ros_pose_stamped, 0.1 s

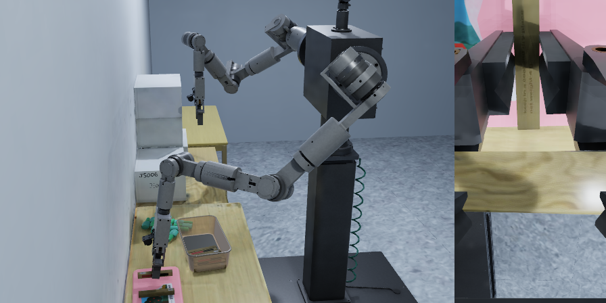R 399 -474 290, 1 -1 -100, 3 -100 1, 74. L 582 321 52, 16 0 -99, 6 -100 1, 14. Camera 512 1774 972, -10 -93 -34, -99 10 0
right_pose: {position: {x: 0.3987, y: -0.4741, z: 0.2904}, orientation: {x: 1.000, y: 0.014, z: 0.004, w: 0.004}}
right_gripper: {position: 0.0742}
left_pose: {position: {x: 0.5820, y: 0.3214, z: 0.0521}, orientation: {x: 0.997, y: 0.030, z: 0.078, w: 0.002}}
left_gripper: {position: 0.0140}

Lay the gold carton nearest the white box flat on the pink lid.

right_pose: {position: {x: 0.3987, y: -0.4742, z: 0.2903}, orientation: {x: 1.000, y: 0.014, z: 0.004, w: 0.005}}
left_pose: {position: {x: 0.5829, y: 0.3214, z: 0.0451}, orientation: {x: 0.996, y: 0.029, z: 0.078, w: 0.003}}
left_gripper: {position: 0.0090}
